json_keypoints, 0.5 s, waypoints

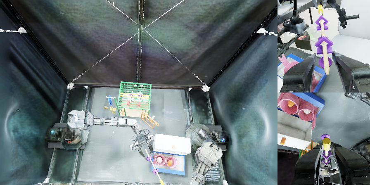R -292 -137 289, 37 19 -91, -46 89 0, 13. L -156 -69 238, -88 -44 -21, -44 90 -1, 30. Camera -216 10 1234, 44 -1 -90, 1 -100 2
{"right": {"points": [-336.8, -160.0, 397.8, -284.5, -152.0, 288.8, -299.6, -122.6, 288.8]}, "left": {"points": [-51.2, -16.9, 262.4, -167.5, -46.7, 237.4, -145.2, -91.7, 237.8]}}

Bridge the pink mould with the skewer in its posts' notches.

{"right": {"points": [-336.2, -159.1, 398.4, -287.2, -145.5, 289.2, -296.3, -127.8, 289.1]}, "left": {"points": [-11.9, 36.6, 268.2, -123.4, -2.4, 235.4, -96.4, -44.9, 232.6]}}
